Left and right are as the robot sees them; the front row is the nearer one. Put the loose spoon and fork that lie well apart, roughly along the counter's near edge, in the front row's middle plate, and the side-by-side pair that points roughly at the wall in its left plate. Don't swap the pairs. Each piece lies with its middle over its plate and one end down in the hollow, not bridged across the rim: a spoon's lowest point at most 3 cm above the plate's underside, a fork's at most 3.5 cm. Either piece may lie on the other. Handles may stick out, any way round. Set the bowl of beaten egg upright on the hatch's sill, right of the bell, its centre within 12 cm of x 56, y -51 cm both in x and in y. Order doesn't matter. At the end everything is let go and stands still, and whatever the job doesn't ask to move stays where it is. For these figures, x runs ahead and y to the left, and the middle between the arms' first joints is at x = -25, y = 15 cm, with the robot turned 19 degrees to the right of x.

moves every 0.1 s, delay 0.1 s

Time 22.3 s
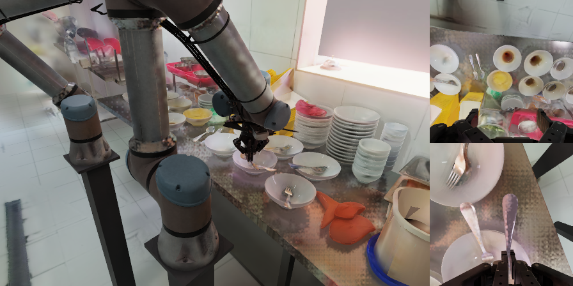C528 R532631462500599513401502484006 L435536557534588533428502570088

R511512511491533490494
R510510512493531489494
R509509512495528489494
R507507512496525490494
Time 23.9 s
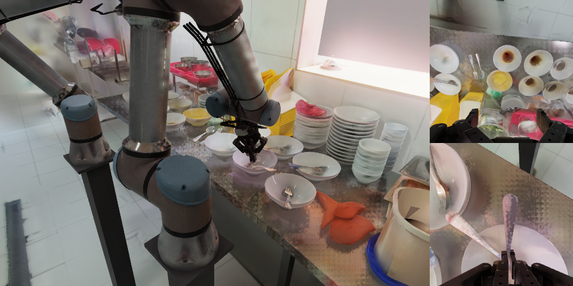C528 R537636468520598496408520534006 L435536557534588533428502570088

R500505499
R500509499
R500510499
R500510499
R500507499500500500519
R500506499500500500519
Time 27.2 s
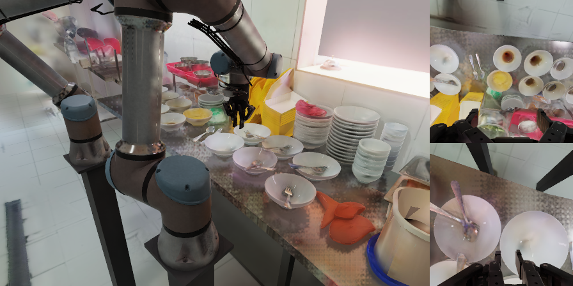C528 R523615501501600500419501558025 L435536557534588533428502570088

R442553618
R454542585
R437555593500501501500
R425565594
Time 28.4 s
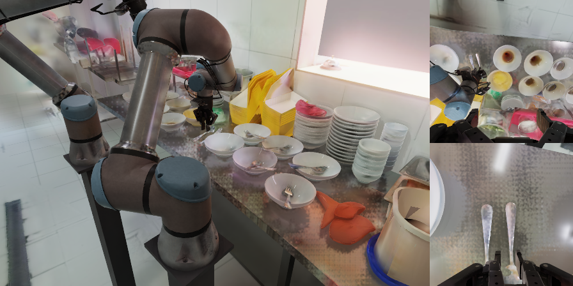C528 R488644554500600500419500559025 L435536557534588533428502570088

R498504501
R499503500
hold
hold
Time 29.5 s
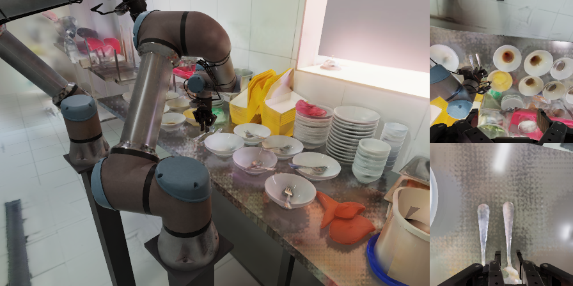C528 R488646554500600500419500559025 L435536557534588533428502570088

R499512500
R499508500
R499505500
R499503500
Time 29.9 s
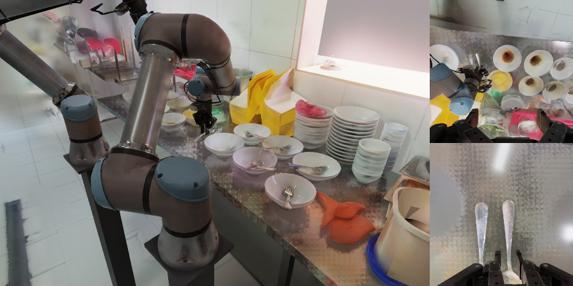C528 R488649555500600500419500559025 L435536557534588533428502570088

R499502500
hold
R500500500500501500475
R500500501500501500475
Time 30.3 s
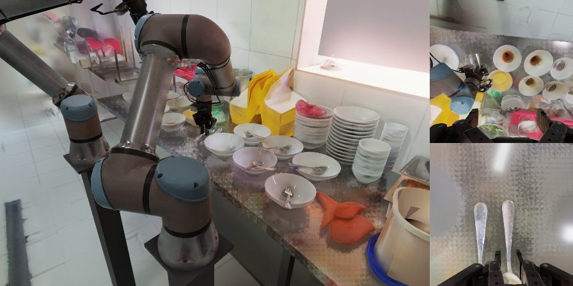C528 R487650554500600500419500559025 L435536557534588533428502570088

R501500501500501500475
hold
R501489501500500500483
R500479501500500500493
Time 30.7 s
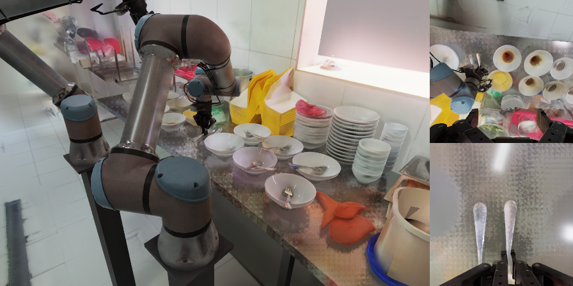C528 R487650555500600500420500560007 L435536557534588533428502570088

R502459496499500501493
R503440493498499502493
R508434476493498505493
R514434460487496509493
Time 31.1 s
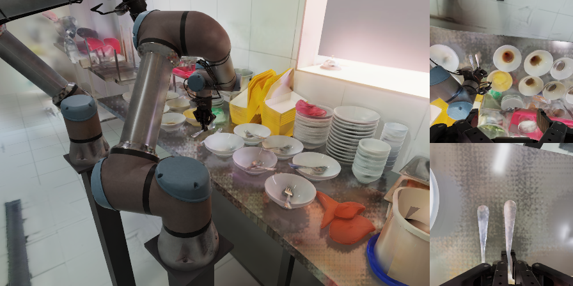C528 R487643554499600498420500560007 L435536557534588533428502570088

R518437446483495512493
R521441436479494514493
R523443431478493515493
R518457446483495512493
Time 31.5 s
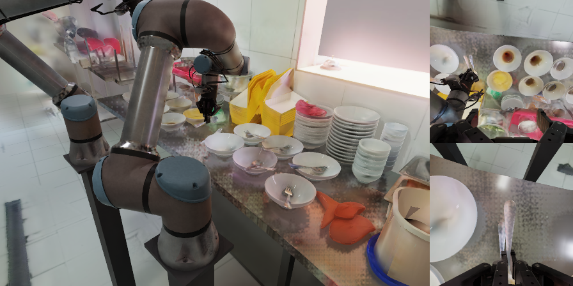C528 R491628542491598485418501557007 L435536557534588533428502570088

R518458445483495512493
R513469461488496509493
R509478473492497506493
R505486484495498504493
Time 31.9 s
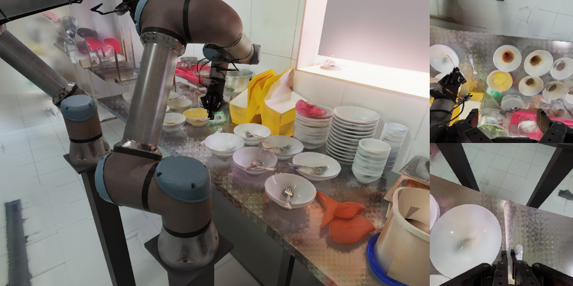C528 R495619529482594470415501553007 L435536557534588533428502570088

R503491492498499502493
R502494496
R501496498
R501497499
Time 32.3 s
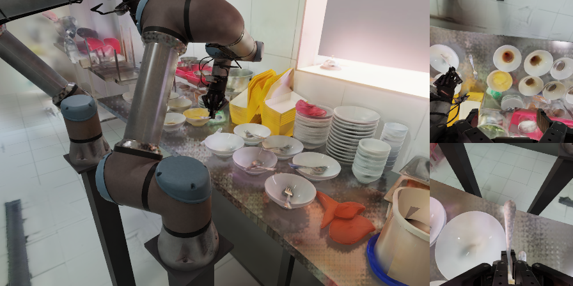C528 R496617527480592467415500552007 L435536557534588533428502570088

hold
hold
hold
hold
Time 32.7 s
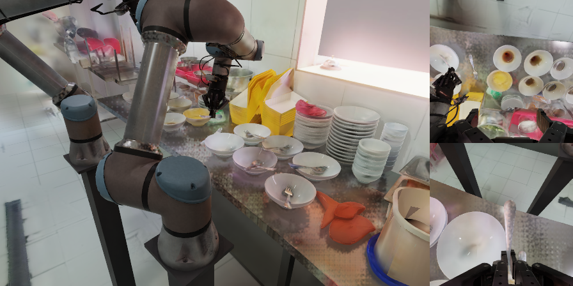C528 R497616526480593468414500552007 L435536557534588533428502570088

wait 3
R504507494
R512523476498500501493
R522543452
R529559429497499502493
R528564417496499502493
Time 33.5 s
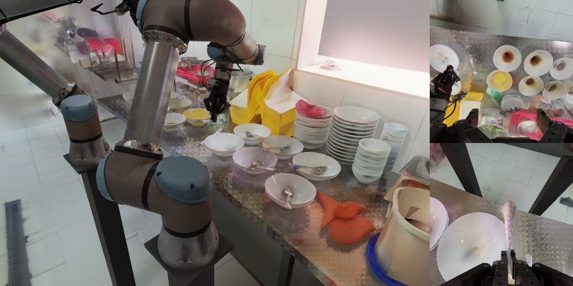C528 R499621521480592467415500552007 L435536557534588533428502570088

R522556424497499502493
R514539444497499502493
R508523465
R504512481
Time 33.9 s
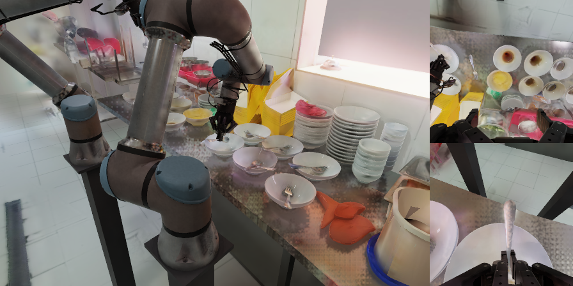C528 R505635504479591464414500551007 L435536557534588533428502570088

R502505491
R502502496
R501500498
hold
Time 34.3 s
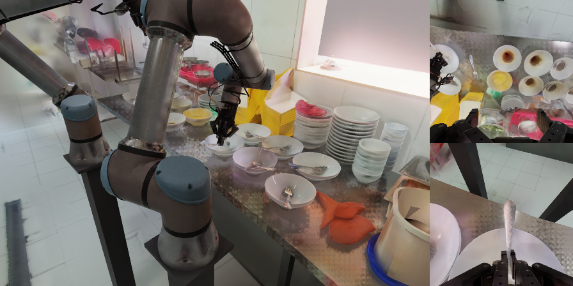C528 R505637500478590463414500551007 L435536557534588533428502570088

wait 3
R500505500
R500509500
R500510500
R500510500
R500509500500500500518
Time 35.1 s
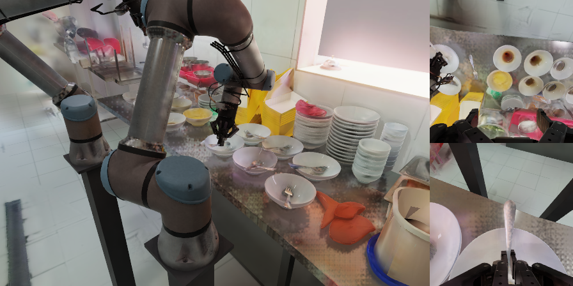C528 R506638500478591463414500551007 L435536557534588533428502570088

R500507500500500500518
R500505500500500500518
R500502499500500500518
R500493500500500500515
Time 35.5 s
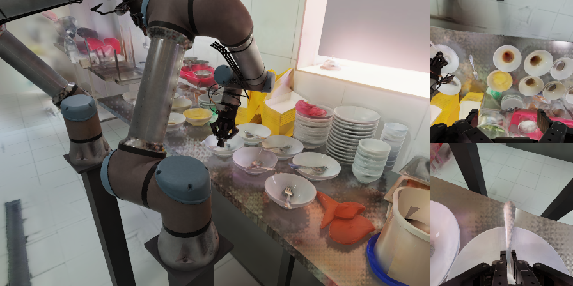C528 R506639501478591464414500551017 L435536557534588533428502570088

R500484501
R497470513504501497500
R496456526508502494500
R492452542514503491500
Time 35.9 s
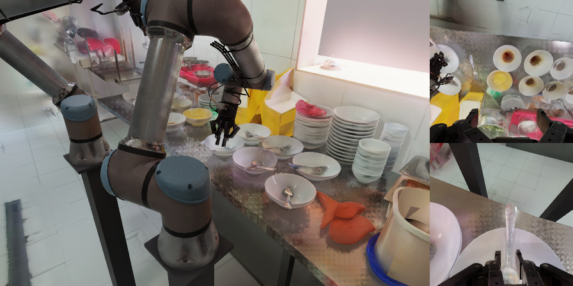C528 R506636501479591464414500551025 L435536557534588533428502570088

R490450554518504488500
R488451563521505487500
R487452568522505486500
R490463553517504489500
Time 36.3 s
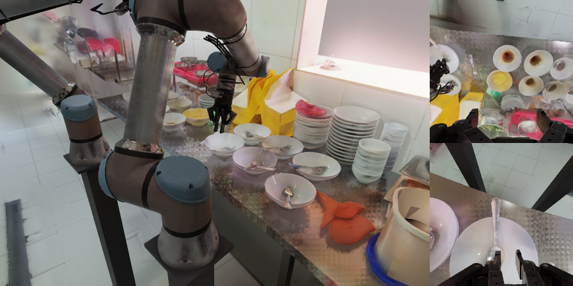C528 R504625513486596477416501554025 L435536557534588533428502570088

R493474537512503493500
R495484521507502496500
R497491511504501498500
R498495506
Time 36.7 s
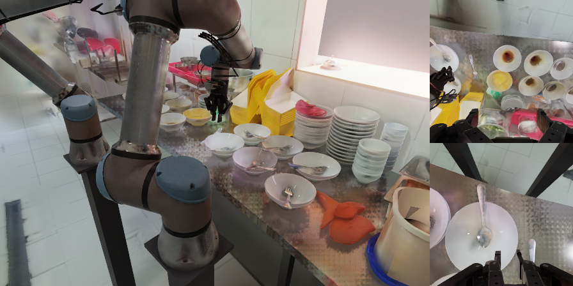C528 R502618523493599489417500556025 L435536557534588533428502570088

R499497503
R499498502
hold
hold
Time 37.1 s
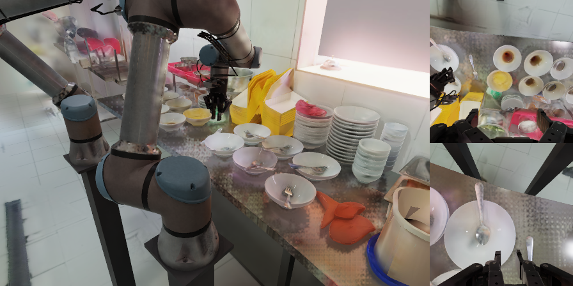C528 R502617524494599490418500557025 L435536557534588533428502570088

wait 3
R499517516501500499500
R494555552505501496500
R486595584509502494500
R487588576508502494500
R484588570508502495500
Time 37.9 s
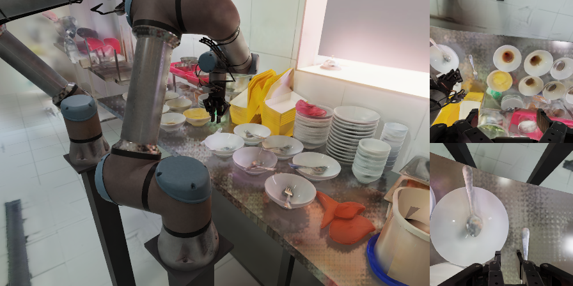C528 R500627534496600494418500557025 L435536557534588533428502570088

R488562546506502496500
R491541528504501498500
R495524515
R497513507
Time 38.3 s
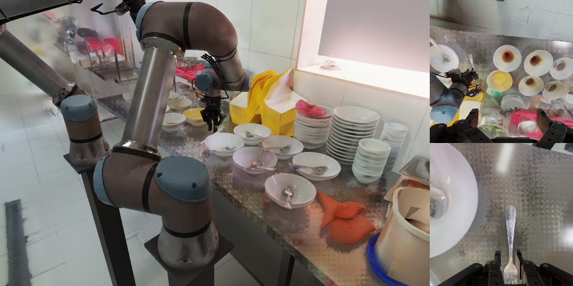C528 R497643547500600500419500558025 L435536557534588533428502570088

R499507503
R499505501
R500503500
hold
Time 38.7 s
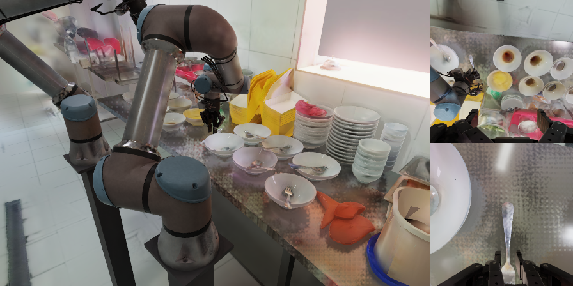C528 R497645549500600500419500558025 L435536557534588533428502570088

hold
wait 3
R500505500
R501511501
R501517501
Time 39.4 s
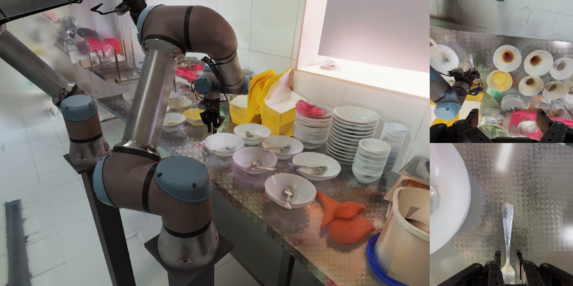C528 R497646549500600500419500558025 L435536557534588533428502570088

R501516501
R501512501
R501508500
R500505500
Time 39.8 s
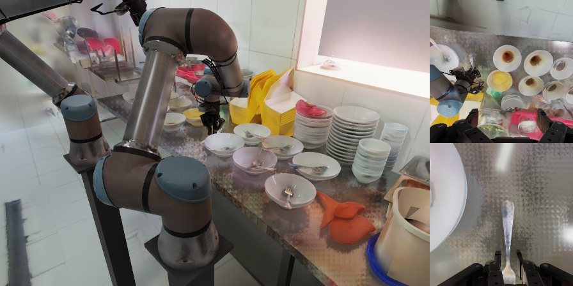C528 R497649549500600500419500558025 L435536557534588533428502570088

R500504500
R500503500
hold
R501501500500499500475
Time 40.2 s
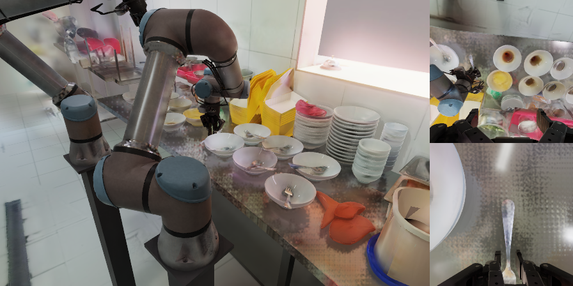C528 R497650549500600500419500558025 L435536557534588533428502570088

R501500501500499500475
R501500501500499500475
hold
R501490501500500500482
